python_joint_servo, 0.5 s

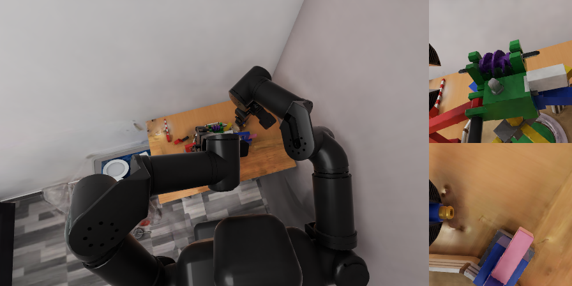R joints 63 -177 -38 -53 52 -65 -14, 534 -122 37, 2 5 -100, -57 82 3, 18. L joints -146 11 -116 -120 108 74 17, 442 79 195, 64 19 -74, -76 18 -62, 24. Camera 163 52 908, 31 -4 -95, -15 -99 -1
right.servo_j([1.103, -3.097, -0.657, -0.919, 0.908, -1.138, -0.246])
right.gripper.move(0.018)
left.servo_j([-2.549, 0.190, -2.032, -2.095, 1.884, 1.290, 0.305])
left.gripper.move(0.024)

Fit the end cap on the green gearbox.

right.servo_j([0.638, -3.048, -0.367, -1.327, 0.565, -0.864, -0.345])
right.gripper.move(0.000)
